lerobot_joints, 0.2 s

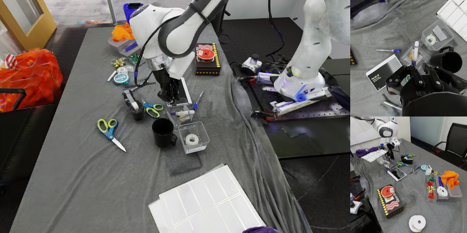R joints 5 29 0 -107 12 121 26, 557 87 124, -29 17 -94, 51 86 0, 32. Camera 607 599 679, -6 -61 -79, -100 10 0
{"j1.pos": 4.7, "j2.pos": 29.4, "j3.pos": 0.0, "j4.pos": -107.2, "j5.pos": 12.4, "j6.pos": 120.6, "j7.pos": 25.9, "grip.pos": 36}

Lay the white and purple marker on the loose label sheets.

{"j1.pos": 4.9, "j2.pos": 30.2, "j3.pos": 0.2, "j4.pos": -108.2, "j5.pos": 12.7, "j6.pos": 122.3, "j7.pos": 25.7, "grip.pos": 36}
